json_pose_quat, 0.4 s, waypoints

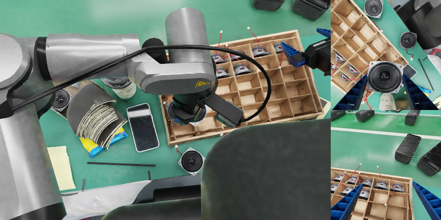R 431 -312 226, 75 23 -62, 29 -96 -1, 101. L 276 -13 201, -11 -14 -98, -81 58 1, 66. Camera 122 70 873, 23 -2 -97, -9 -100 0
{"right": {"position": [0.431, -0.312, 0.226], "rotation": [0.068, -0.890, -0.131, -0.432], "gripper": 0.101}, "left": {"position": [0.276, -0.013, 0.201], "rotation": [0.081, 0.455, -0.886, 0.036], "gripper": 0.066}}

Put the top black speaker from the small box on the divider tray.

{"left": {"position": [0.278, -0.057, 0.197], "rotation": [0.080, 0.449, -0.889, 0.037], "gripper": 0.051}}
